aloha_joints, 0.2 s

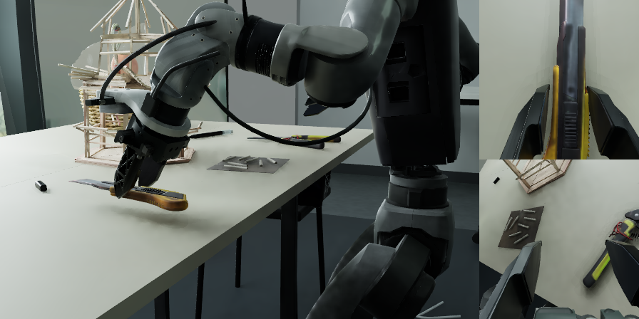R joints 27 -43 -40 -31 64 58 34, 201 -220 85, 69 51 -51, 29 -85 -45, 59. L joints -7 60 15 -5 -27 71 -38, 268 329 35, 51 -9 -86, -18 -98 0, 33. Camera -128 922 199, 38 -91 -18, -92 -39 0
[-0.128, 1.054, 0.267, -0.080, -0.465, 1.243, -0.658, 0.40, 0.477, -0.745, -0.695, -0.541, 1.112, 1.019, 0.587, 0.71]

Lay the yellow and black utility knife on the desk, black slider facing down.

[0.040, 0.820, 0.647, -0.461, -0.623, 1.387, -0.624, 0.00, 0.411, -0.640, -0.545, -0.551, 1.142, 0.960, 0.690, 0.72]
